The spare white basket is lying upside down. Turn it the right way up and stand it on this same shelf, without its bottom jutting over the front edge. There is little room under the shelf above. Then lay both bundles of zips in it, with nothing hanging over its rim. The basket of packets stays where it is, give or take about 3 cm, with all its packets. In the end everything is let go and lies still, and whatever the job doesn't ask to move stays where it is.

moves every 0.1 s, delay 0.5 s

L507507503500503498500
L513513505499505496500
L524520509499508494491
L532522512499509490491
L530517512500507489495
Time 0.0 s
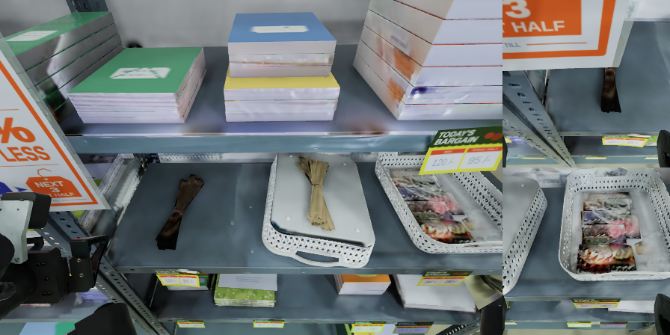C542 R607583299502553585600502497098 L428581301499553585600497503098

L534514513501505489495
L536511514502502489495
L537511515502501490500
L542508516502502491500
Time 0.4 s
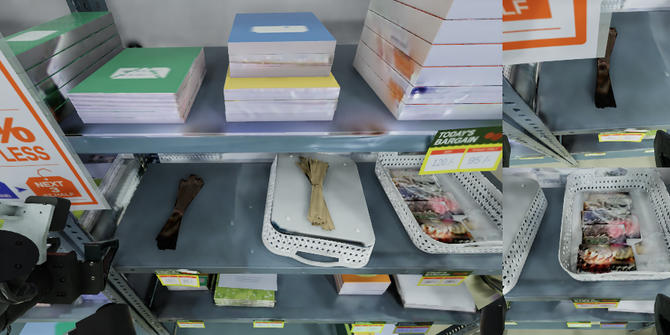C542 R607583299502553585600502497098 L432586302504555583600498496092

L546506516502502492500
L546505516503502494500
L543503518505497494491
L540499520507494493491
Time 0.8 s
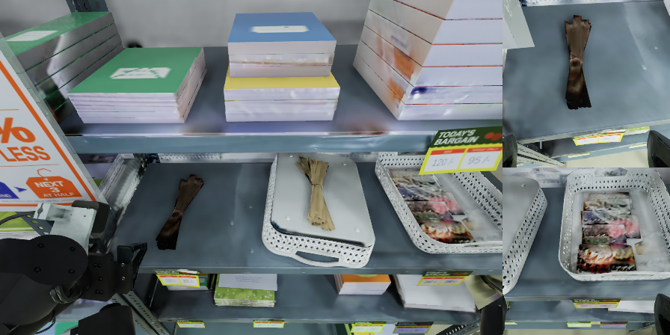C542 R607583299502553585600502497098 L442593306513556582599493489085

L540497520508494494500
L543496521509494495500
L544494521510494495500
L542493521510494495500
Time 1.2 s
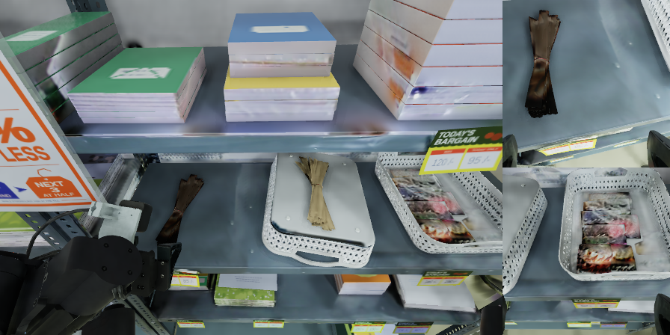C542 R607583299502553585600502497098 L454597309520558579598492481085

L542491521511494495493
L542488522511494494493
L542486521511494494500
L544481522511494493500
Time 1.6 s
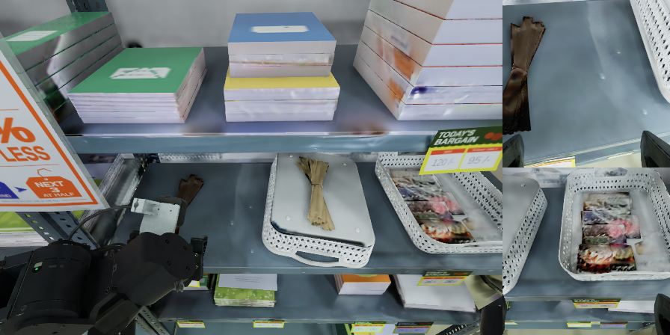C542 R607583299502553585600502497098 L466600314517556581598493484077

L546477522511495493500
L544478521511496493500
L544479521510496494500
L543482522510496496500
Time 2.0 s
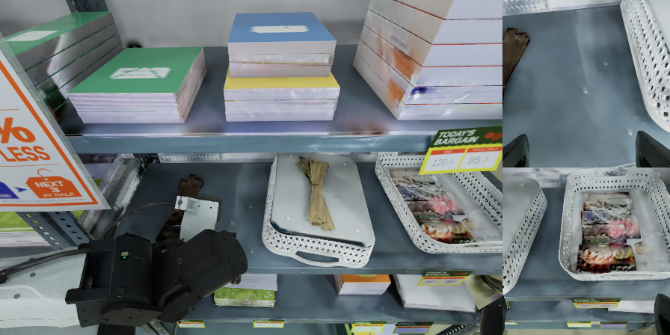C542 R607583299502553585600502497098 L479603319512552584599499487070

L542484521509496497500
L541486522509497498500
L541487522508497498500
L539487522508498499500
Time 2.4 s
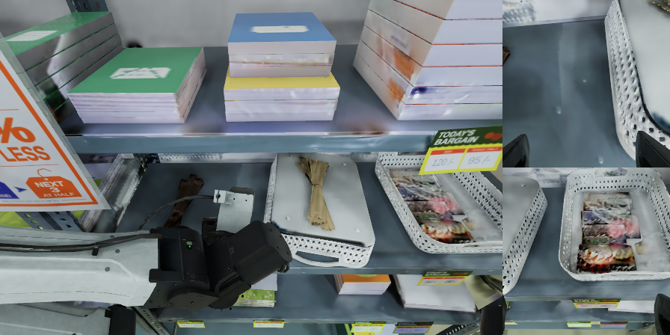C542 R607583299502553585600502497098 L493603325510548587599499490070

L539488523507497499500
L538489524507497500500
L537490524507497500500
L533491522506498500500
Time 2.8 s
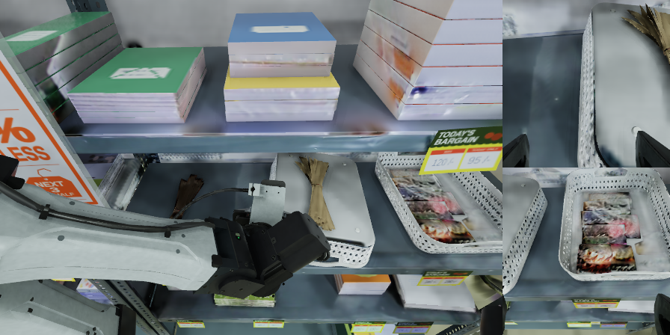C542 R607583299502553585600502497098 L505602329509544589600498490070

L527492520506498500500
L524492518505498500500
L520493516505498500500
L515493514504498500500
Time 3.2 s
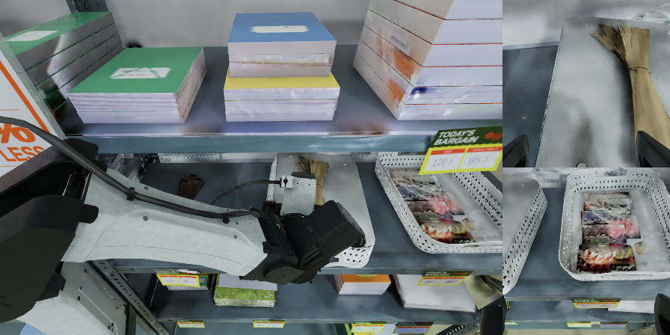C542 R607583299502553585600502497098 L518602335510541590599498490070

L512494512504498500500
L510494512503497500500
L510495511503498500500
L509495511503498501500
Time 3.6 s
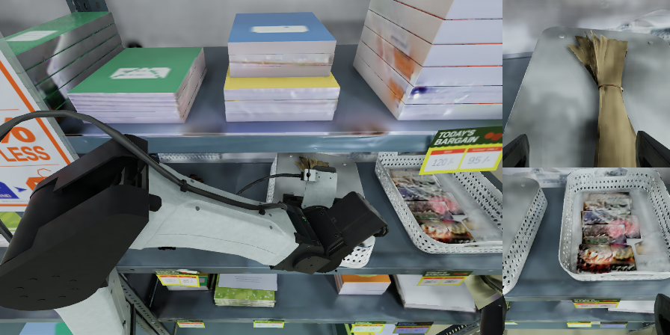C542 R607583299502553585600502497098 L530601340511539592599498489070

L508497510503498501500
L509496511503498501500
L506497509503498501500
L503496508503497500500
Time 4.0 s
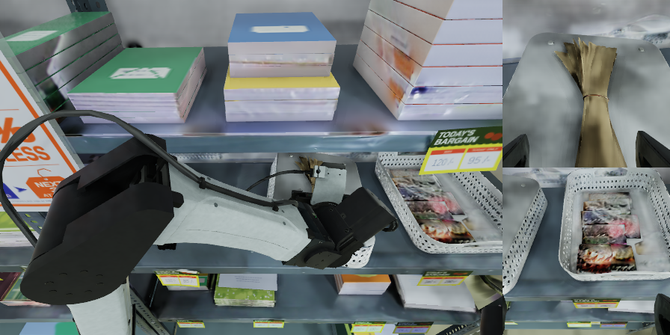C542 R607583299502553585600502497098 L534601342512538592599498488070

L502496507502497500500
L501496507502497500500
L501497507502497500500
L499499506502497501500
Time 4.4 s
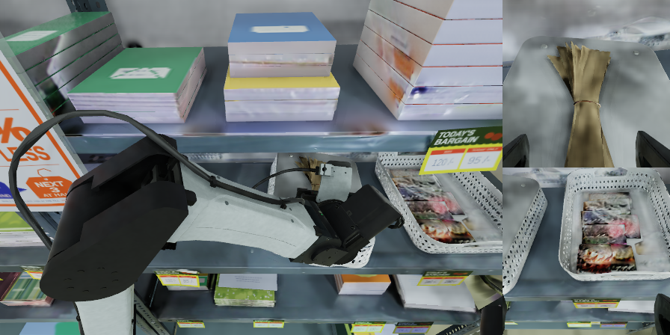C542 R607583299502553585600502497098 L536601343512537592599499488070

L499499506502497501500
L499499504
L499498502
hold
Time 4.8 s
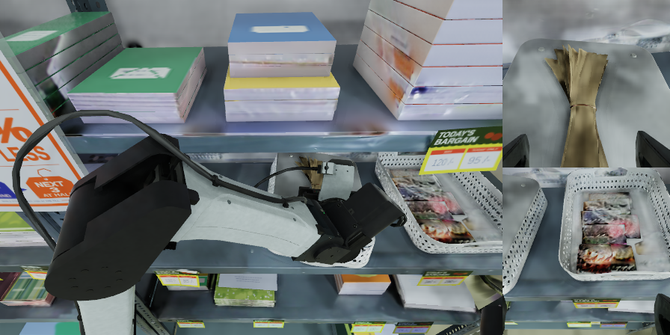C542 R607583299502553585600502497098 L537600343512537592599498488070

hold
hold
hold
L502506509496500501500
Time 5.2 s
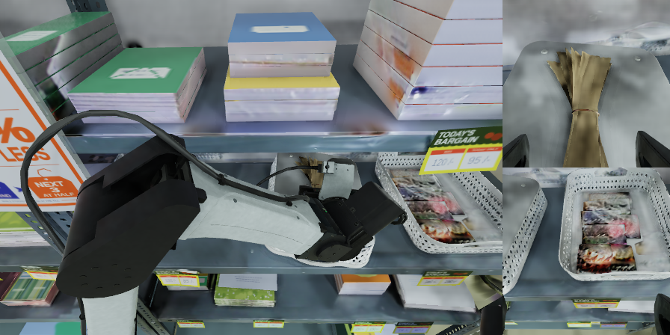C542 R607583299502553585600502497098 L537600345510535593599499490070

L504512518493500502500
L505519524489500504500
L505526521487501505500
L505528514486503505500
L504523504488503504500
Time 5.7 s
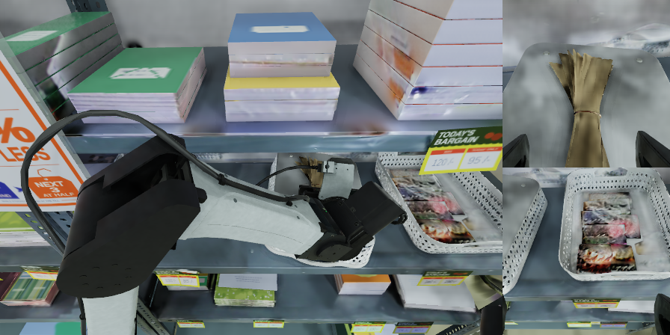C542 R607583299502553585600502497098 L537600345509535593600499491070

L503522501490503503500
L502520500491503503500
L502521501491502502500
L501519500492502502500
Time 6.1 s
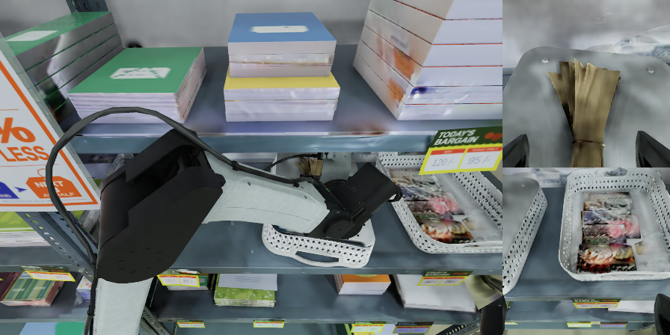C542 R607583299502553585600502497098 L538602354505539592600500494070

L501517499493502502500
L501517498494502501500
L502517498494502501500
L502518499494501501500
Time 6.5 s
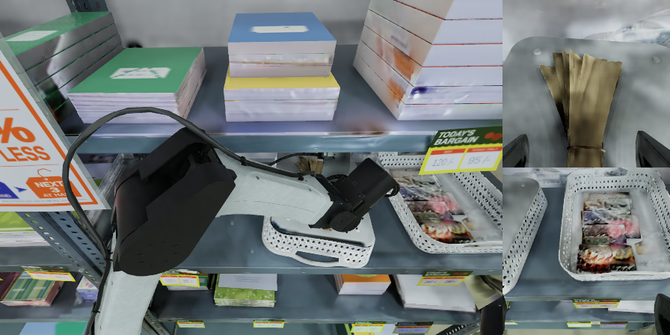C542 R607583299502553585600502497098 L539605357504545589600503493070

L502515498494501501500
L502512497495501501500
L500510496495501500500
L500509496495501500500
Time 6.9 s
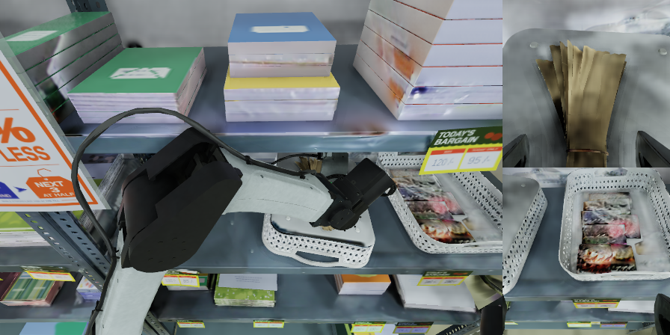C542 R607583299502553585600502497098 L539608358504548588600505493070

L500509496495501500500
L500509496495501500500
L500508497496501500492
L500506498497501500492
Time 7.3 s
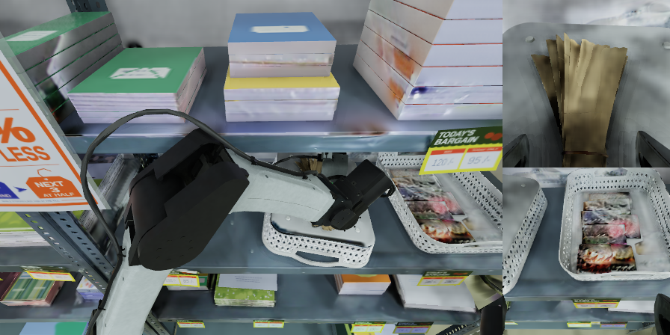C542 R607583299502553585600502497098 L539610359503549587600506493070

L500504499
hold
hold
hold
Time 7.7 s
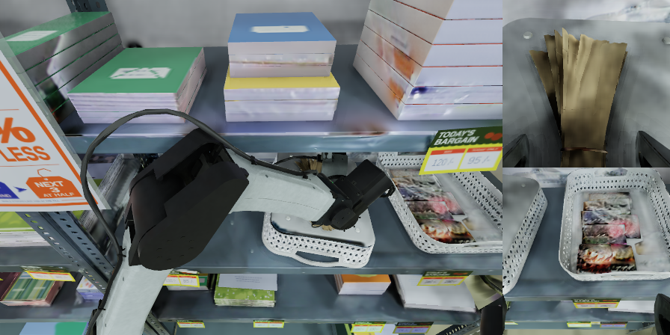C542 R607583299502553585600502497098 L539611358503551586600506492068

L500500500501500500460
L500500500501500500460
L500500500501500500477
L500500500501500500484
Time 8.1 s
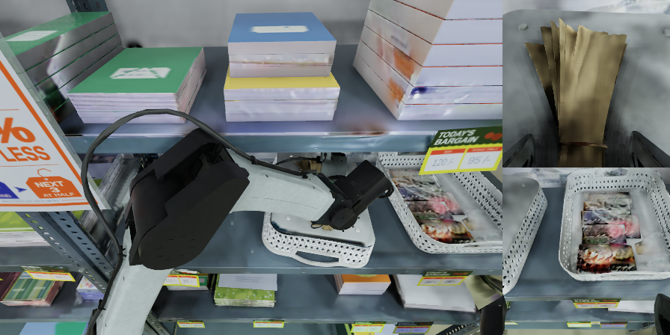C542 R607583299502553585600502497098 L539612358504553585599506492062

L500500500501500500484
L500500500501500500484
hold
hold
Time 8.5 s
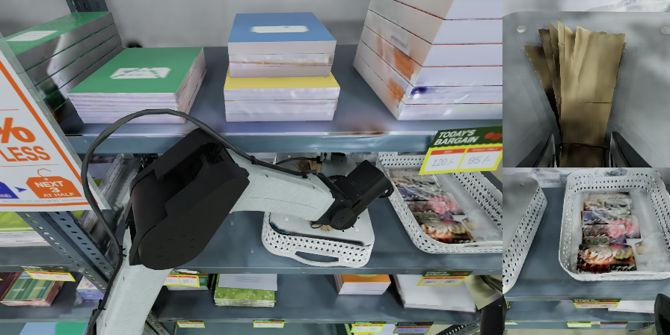C542 R607583299502553585600502497098 L539612358504553585599506492037

hold
hold
hold
hold
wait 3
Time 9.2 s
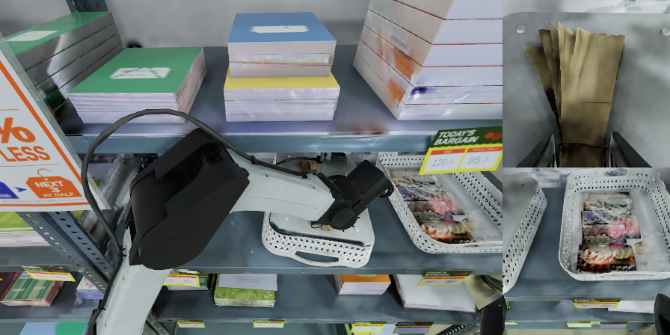C542 R607583299502553585600502497098 L539612358504552585600505492037

hold
hold
L498490492503500500490
L497478486507499498490
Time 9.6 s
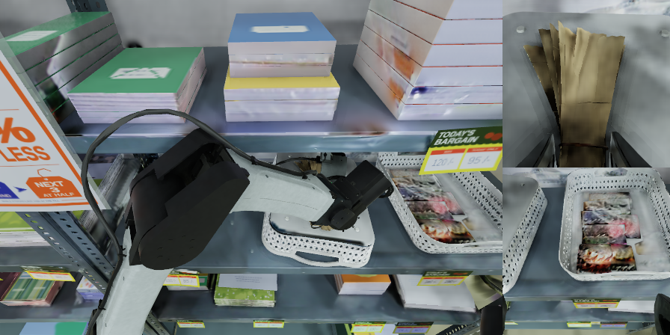C542 R607583299502553585600502497098 L539612358505552585600505492037

L494464479512499497490
L495451471515500495490
L496438469517500493490
L496426473520498490490
L483429482518496489490
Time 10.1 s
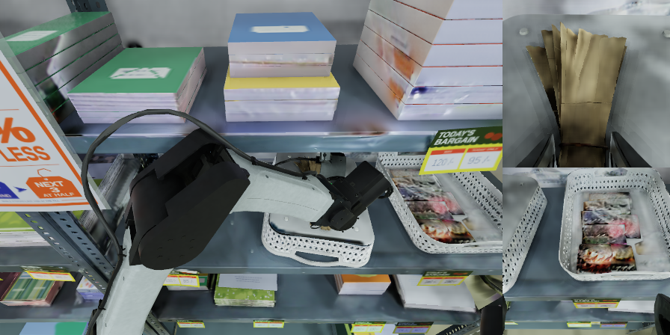C542 R607583299502553585600502497098 L538612358503550586600505493037

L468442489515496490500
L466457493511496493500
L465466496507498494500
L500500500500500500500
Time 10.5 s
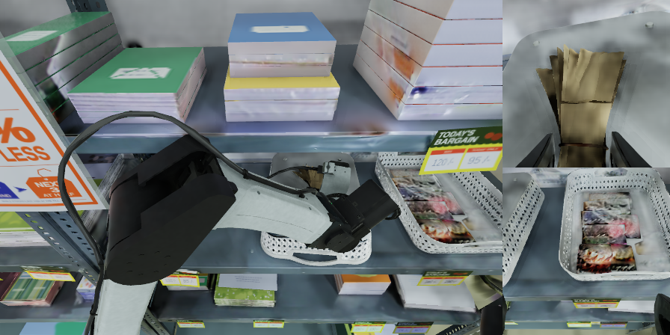C542 R607583299502553585600502497098 L537606348504541591599508492029

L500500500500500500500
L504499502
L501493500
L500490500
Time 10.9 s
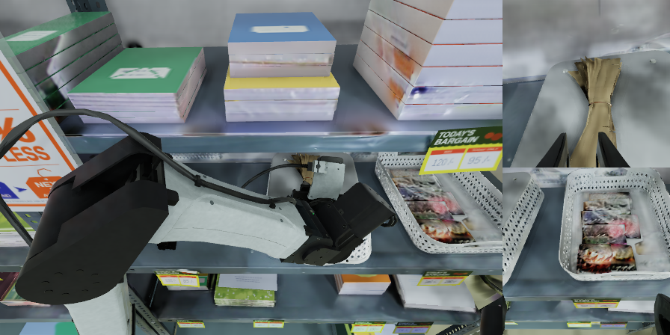C542 R607583299502553585600502497098 L528595344503529596600505495020

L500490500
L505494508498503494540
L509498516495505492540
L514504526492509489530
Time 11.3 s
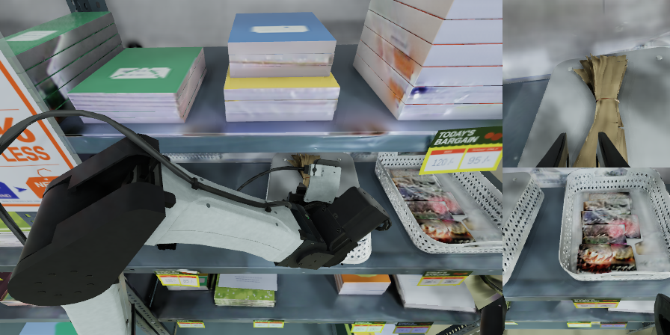C542 R607583299502553585600502497098 L527597343502529596600507495020

L519509531489512487510
L523512529488513488507
L526515525487514489500
L527513521487513491500
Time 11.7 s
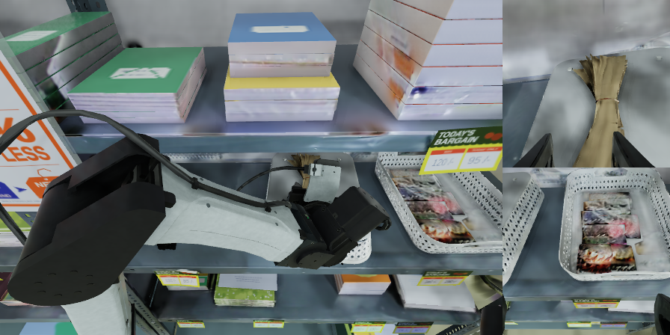C542 R607583299502553585600502497098 L527597344503529596600506495050

L526508519488512492500
L522503513491509493500
L517505510492508496500
L514507508492507497500
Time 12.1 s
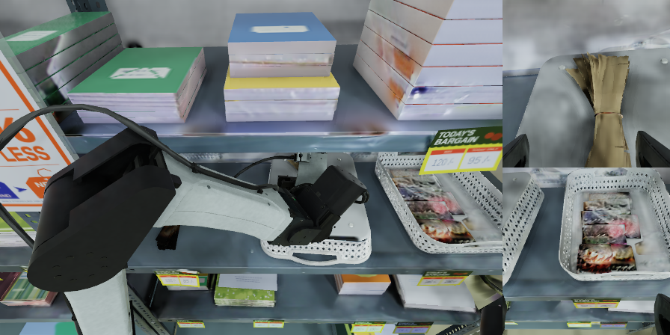C542 R607583299502553585600502497098 L527602354509538592600497491071

L513508509492506498500
L511507509492505498500
L511505507493505498500
L510503505494504498500
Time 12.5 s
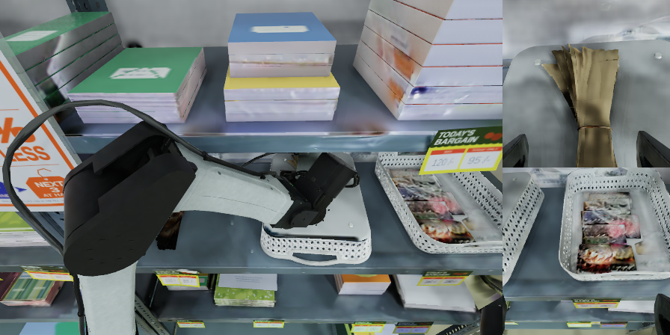C542 R607583299502553585600502497098 L531606359518545587598491485071

L510503504494504498500
L509504505494503498500
L509504505495503498500
L508501504496503498500
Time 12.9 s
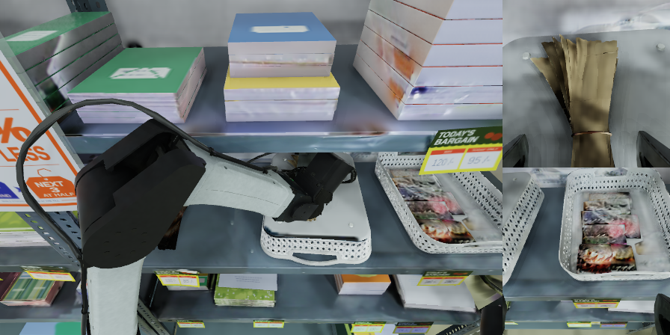C542 R607583299502553585600502497098 L532609362520550584598490483071

L508499503497502497500
L508496502497502497500
L508495503498502497500
L508495503498502497500
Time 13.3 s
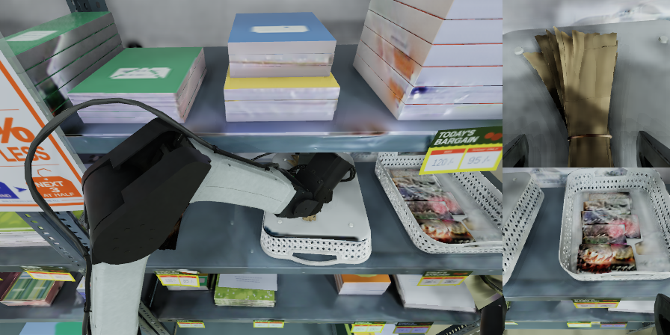C542 R607583299502553585600502497098 L533611363521554582598490482071

L508496502498502497500
L506496502498502497500
L505495503499501497500
L504494504
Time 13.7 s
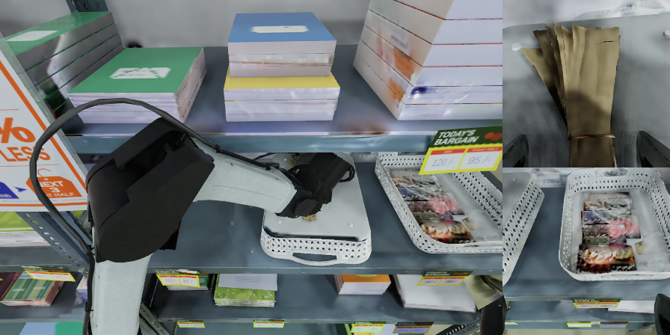C542 R607583299502553585600502497098 L533612363520555581598491482071

L503493505
L502493505
L500500500500500500500
hold
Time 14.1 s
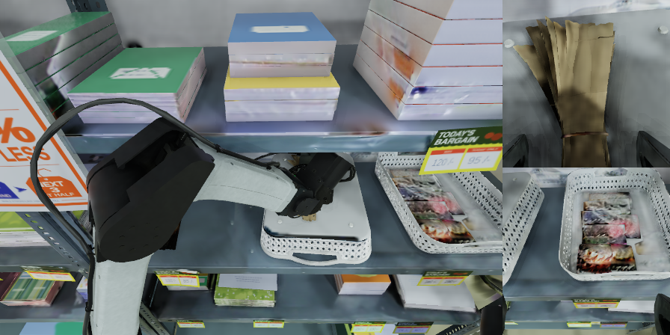C542 R607583299502553585600502497098 L534613363522556580597490480071

L500501499
L499501499
L499501498
L499502497
L498502496
L498503496
L497503495
L497503495
L497503495500500500460
L497503495500500500460
L497503495500500500468
L497503495500500500483
L497503495500500500483
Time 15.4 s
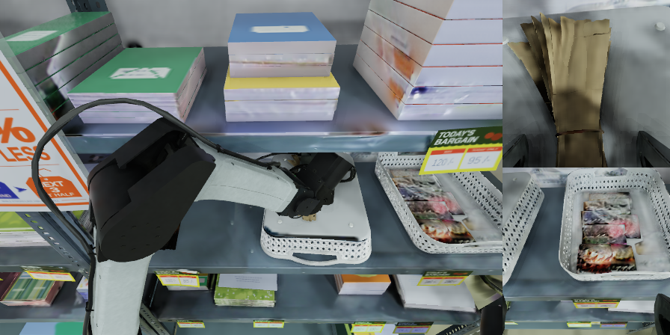C542 R607583299502553585600502497098 L535613362523557579597489479071

L497502496500500501483
L496502497
L496502497
L496502497
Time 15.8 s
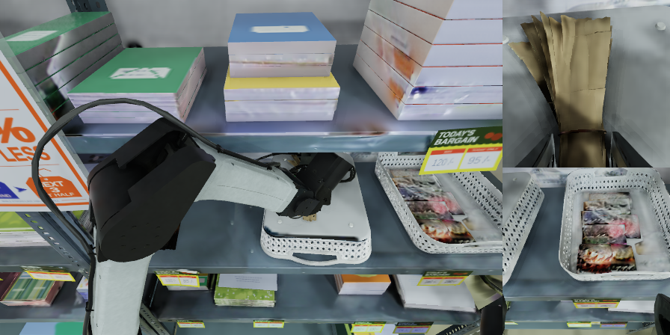C542 R607583299502553585600502497098 L535613362523557579597489479037

L496502498
L497502498
L498502499
L498502499
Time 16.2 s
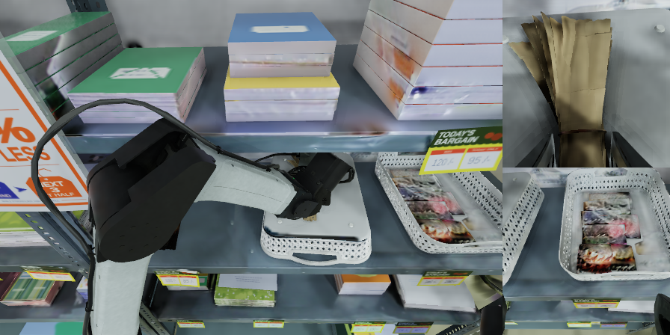C542 R607583299502553585600502497098 L534613362524556579597488479037

L498502499
L498501499
L499501499
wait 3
L500496499502500500490
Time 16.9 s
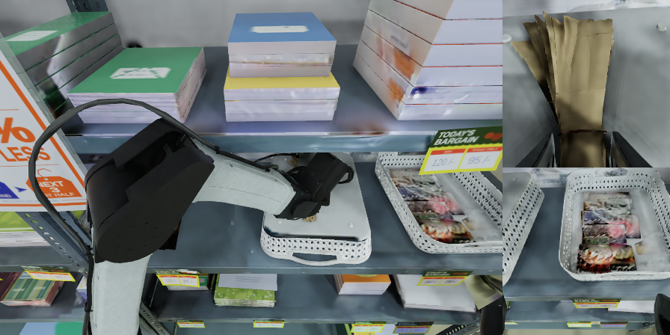C542 R607583299502553585600502497098 L534613362524556579597488480037

L501491499505499500490
L501486499508499500490
L502482500510499499490
L504477501511500498490
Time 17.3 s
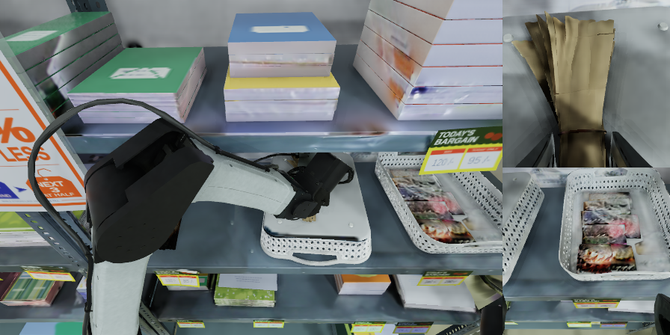C542 R607583299502553585600502497098 L534613362523556580597488480037

L507472503513500496490
L509468504514500494490
L510464505515500493490
L511465506513500491490
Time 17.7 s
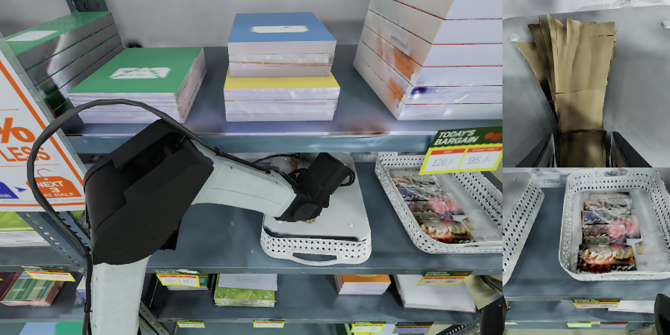C542 R607583299502553585600502497098 L533613361520555581598492481037

L511466508511500490490
L511467508510500489490
L511468508509499489490
L511468508509499489490
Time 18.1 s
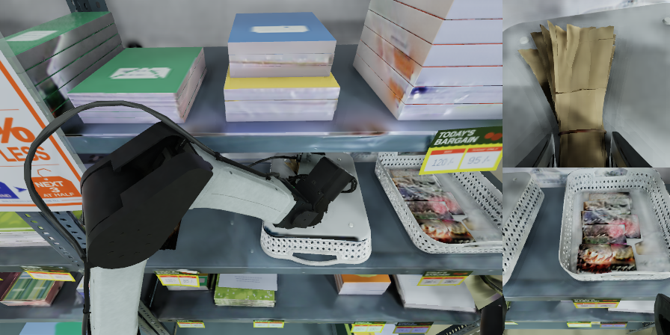C542 R607583299502553585600502497098 L531613359518551584598498481037

L512468508509499489490
L512470508508500489490
L511473507507500490490
L510479506505500492490
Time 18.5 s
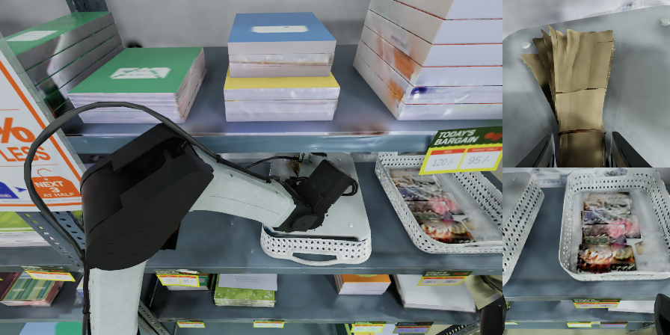C542 R607583299502553585600502497098 L531612359517549585598500480037

L508486505504500494490
L506491503502500496490
L505494502501500497490
L503497501
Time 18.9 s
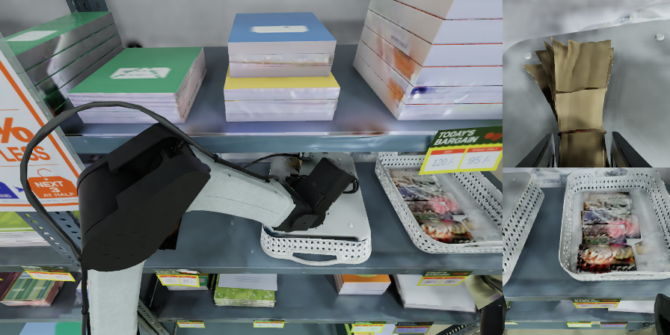C542 R607583299502553585600502497098 L532609360518546587598497481037

hold
hold
L500502500
L500502500
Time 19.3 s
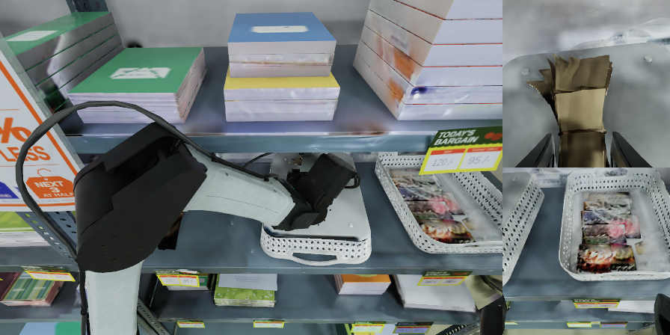C542 R607583299502553585600502497098 L534605361520542589598493481037

L500502500
L499503499
L499503499
L499503499
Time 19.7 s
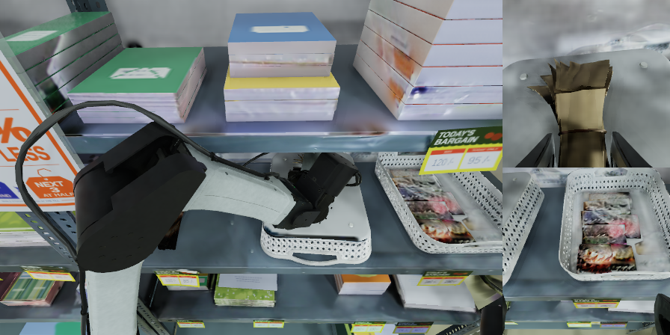C542 R607583299502553585600502497098 L534604361521540589598492480037

L499503499
L499503499
L499503499
L499503499
L496495494504499501490
L493488488509498501490
L488480482514496501490
L482472481517494501490
L470471487516493500490
L459473492514492500490
L464481497510493500490
L463486499507494501490
L460492500504494502490
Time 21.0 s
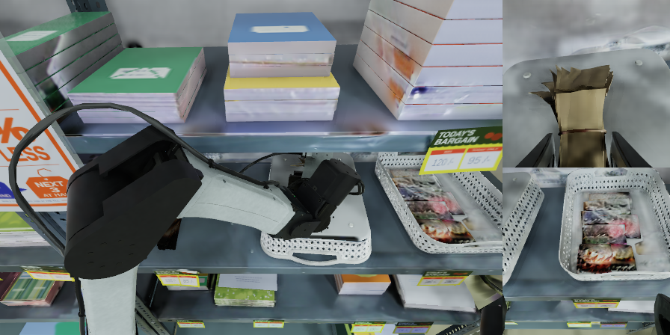C542 R607583299502553585600502497098 L534602357520535591598494480037

L461497500502495503490
L457496502502494502490
L455498501502495502490
L461502501501495503490
